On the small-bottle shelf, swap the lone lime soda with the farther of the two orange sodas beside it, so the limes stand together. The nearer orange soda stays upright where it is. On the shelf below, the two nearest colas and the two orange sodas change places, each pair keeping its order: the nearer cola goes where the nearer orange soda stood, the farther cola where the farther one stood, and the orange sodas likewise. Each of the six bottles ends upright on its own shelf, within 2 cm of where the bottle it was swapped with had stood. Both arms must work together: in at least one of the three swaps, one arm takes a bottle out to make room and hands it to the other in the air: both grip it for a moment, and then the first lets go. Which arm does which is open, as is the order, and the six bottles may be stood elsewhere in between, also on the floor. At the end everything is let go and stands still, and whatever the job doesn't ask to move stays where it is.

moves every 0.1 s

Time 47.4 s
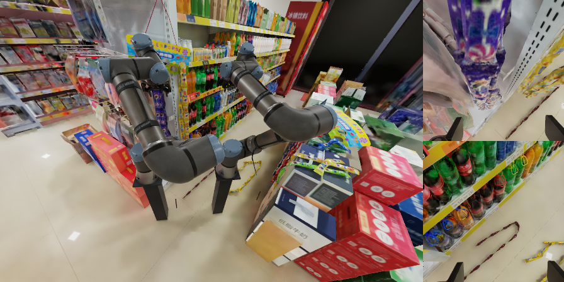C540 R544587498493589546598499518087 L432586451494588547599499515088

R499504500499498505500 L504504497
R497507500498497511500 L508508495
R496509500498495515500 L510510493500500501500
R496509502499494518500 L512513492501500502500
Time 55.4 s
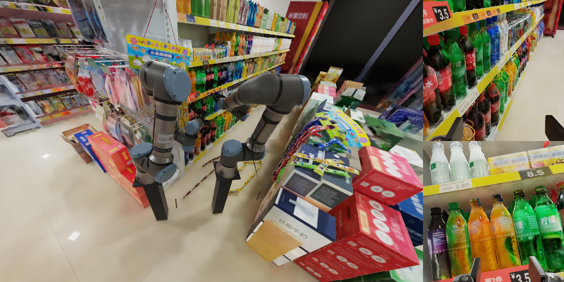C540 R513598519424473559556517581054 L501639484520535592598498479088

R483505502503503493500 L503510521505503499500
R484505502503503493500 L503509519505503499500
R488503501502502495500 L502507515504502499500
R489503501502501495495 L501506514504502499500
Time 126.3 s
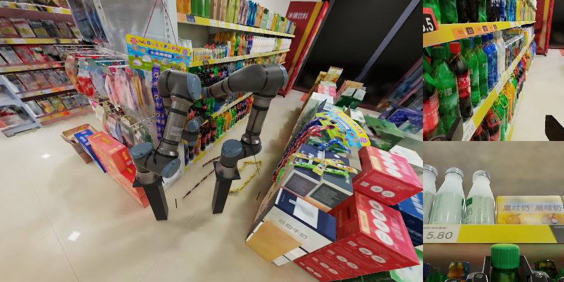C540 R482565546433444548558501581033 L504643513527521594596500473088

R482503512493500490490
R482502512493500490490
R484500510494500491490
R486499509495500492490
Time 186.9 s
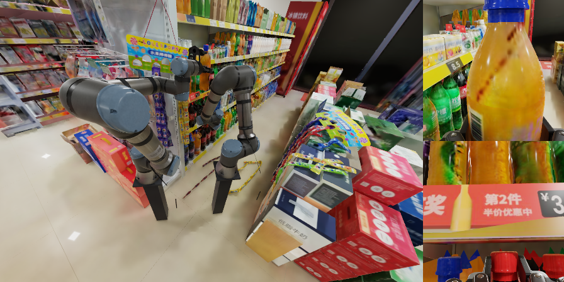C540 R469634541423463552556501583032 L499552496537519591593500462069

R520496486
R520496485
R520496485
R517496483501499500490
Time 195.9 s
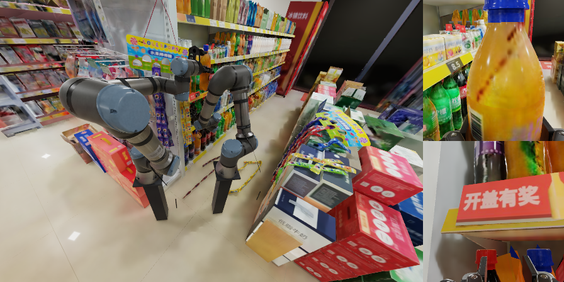C540 R455636518413463531533501594041 L499552496537519591593500462069

R508499512500507500507
R506499511500507500507
R506499511500506500507
R505499510500505500500
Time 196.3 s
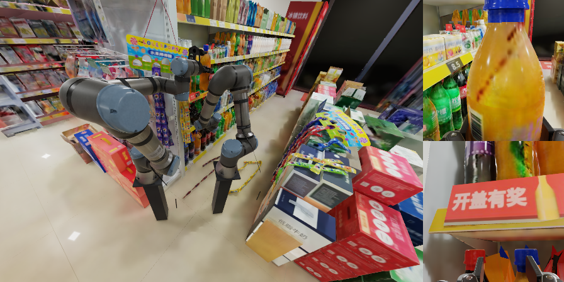C540 R457636521414463536538501592048 L499552496537519591593500462069

R504499509500505500500
R503498508500504500500
R503498507500504500500
R502498506500504500500
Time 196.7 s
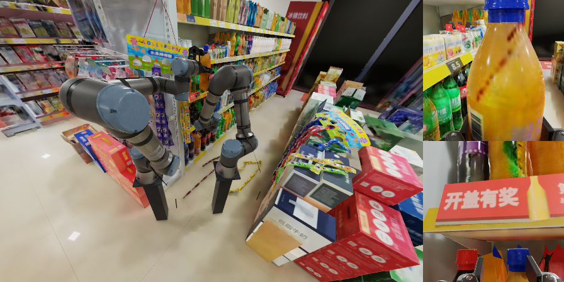C540 R458636523416463539542501591048 L499552496537519591593500462069

R502498506500503500500
R502498505
R502499505501502500500
R502498504
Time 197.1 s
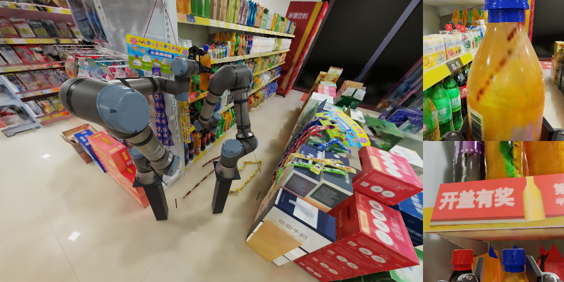C540 R458636524417463541544501590048 L499552496537519591593500462069

R502498504501502500500
R502499504
R501499504500502500500
R501499504
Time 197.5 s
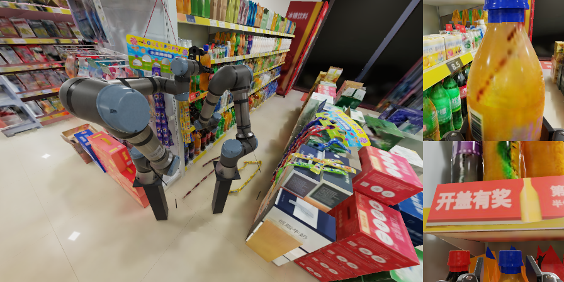C540 R458636525417463542545500589048 L499552496537519591593500462069

R501500504500502500500
R501499504
R501499504500502500500
R501499504500503500500
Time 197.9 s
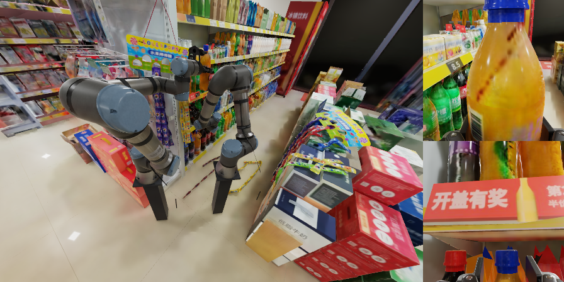C540 R459636526418463543546500589048 L499552496537519591593500462069

R502500504
R501499503
R501499502
hold
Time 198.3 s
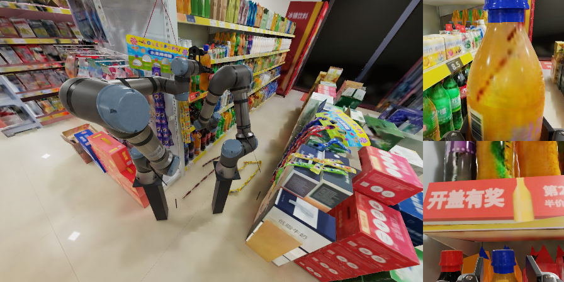C540 R459636527419463545548500588048 L499552496537519591593500462069

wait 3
R495499502
R489500505
R484500508
R481500511
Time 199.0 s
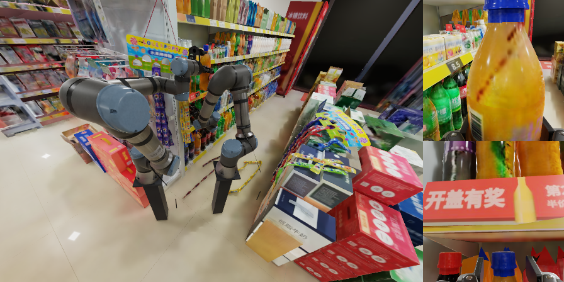C540 R457635528419463545548500588048 L499552496537519591593500462069

R481502511
R482502510
R484502509
R488502507
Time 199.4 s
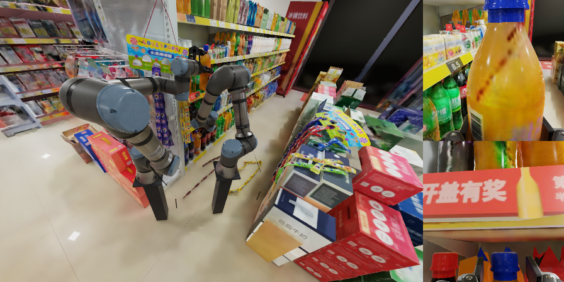C540 R453636531419463545548500588048 L499552496537519591593500462069

R491501506
R494501504500500500460
R496501503500500500460
R498502501500500500460
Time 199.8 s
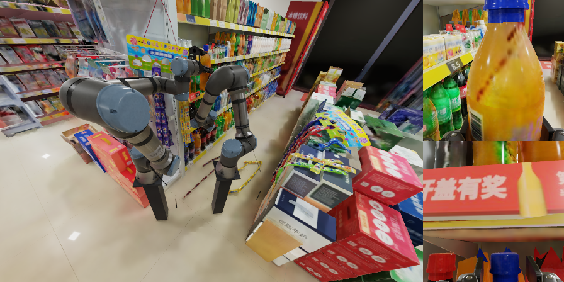C540 R451635532419462545548500588044 L499552496537519591593500462069

R498502501
R499502500500500500460
R499502500500500500467
R500502500499500500468
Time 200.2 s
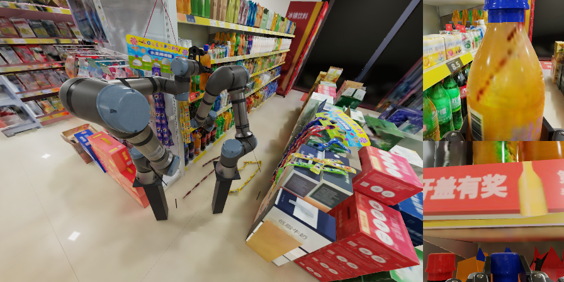C540 R451635532419462545548500588032 L499552496537519591593500462069

R500502500499500500468
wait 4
R501497500
R501492500
R506492502
R511492505500501500490
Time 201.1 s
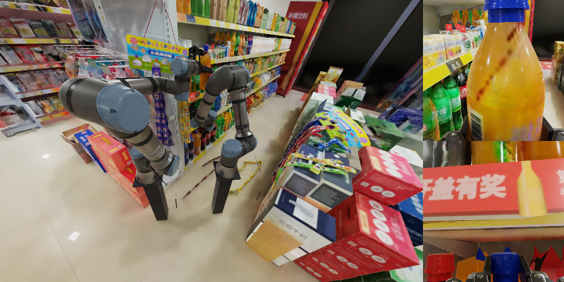C540 R451635532419463545548501588032 L499552496537519591593500462069

R515492508
R518493511501502500490
R518495514501503500490
R517495516501503500490
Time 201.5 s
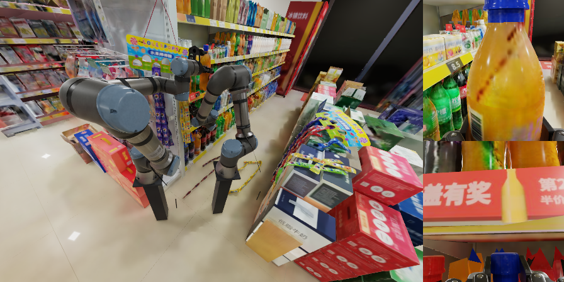C540 R455635534419463546550501587032 L499552496537519591593500462069

R515495516501503501490
R514496516501503501490
R512497515
R511498514500502501490
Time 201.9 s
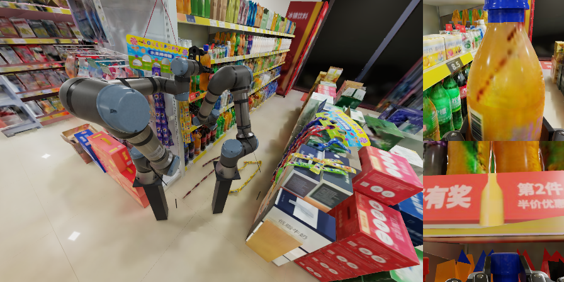C540 R458634538421463548552500585032 L499552496537519591593500462069

R510498513500502500490
R509498512
R507498509
R507498508500502501490
